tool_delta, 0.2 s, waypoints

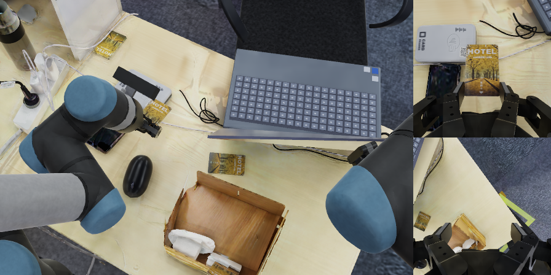R 255 680 238, 0 100 2, 39 2 -92, 85. L -144 899 512, 18 92 35, 85 4 -52, 49. Camera 984, 0 88 47, 100 0 0

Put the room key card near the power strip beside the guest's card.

L474515472486496528490
